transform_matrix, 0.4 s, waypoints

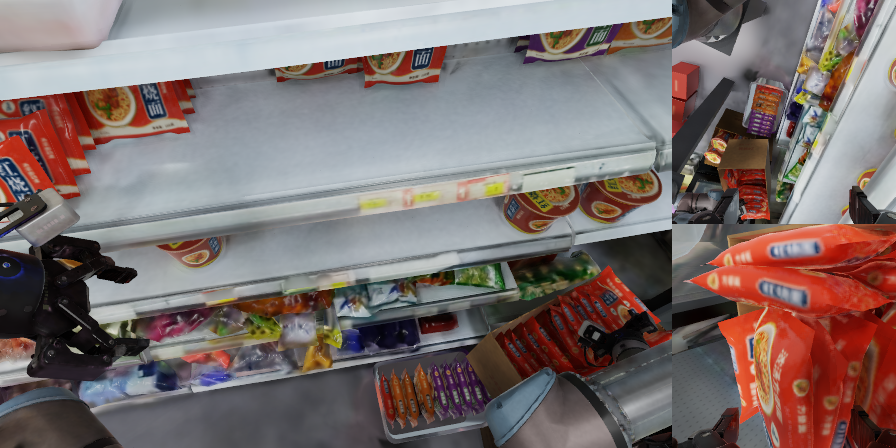R 441 -671 -484, 67 -35 -66, -32 66 -68, 87. L 212 255 102, 23 -44 -87, 89 46 0, 87. Camera 73 1 511, 54 7 -84, 6 -100 -4
right matrix: -0.675 -0.317 0.667 0.441 -0.659 0.665 -0.351 -0.671 -0.332 -0.676 -0.657 -0.484; gripper: 0.087
left matrix: -0.400 0.887 0.229 0.212 0.771 0.461 -0.439 0.255 -0.495 0.001 -0.869 0.102; gripper: 0.087

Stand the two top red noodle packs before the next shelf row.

right matrix: -0.680 -0.304 0.667 0.443 -0.650 0.671 -0.356 -0.674 -0.339 -0.676 -0.654 -0.488
left matrix: -0.404 0.885 0.231 0.211 0.771 0.466 -0.435 0.255 -0.492 0.002 -0.870 0.102; gripper: 0.088
